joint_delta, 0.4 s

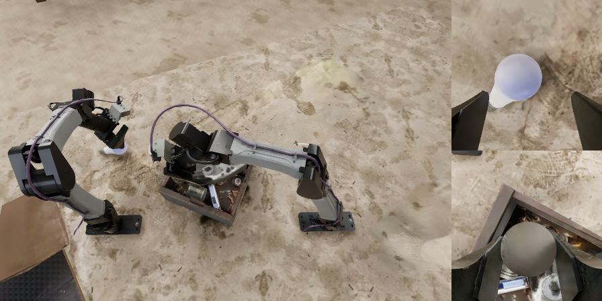R joints 71 122 116 -38 -16 -16, 143 142 193, -4 75 -66, 100 6 1, 51. L joints 9 95 71 -53 19 51, 326 422 100, 26 -29 -92, -70 -72 2, 86. Camera -157 -30 919, 46 0 -89, -1 -100 -1

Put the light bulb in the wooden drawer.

R508518542473493494478 L514508515496476489501
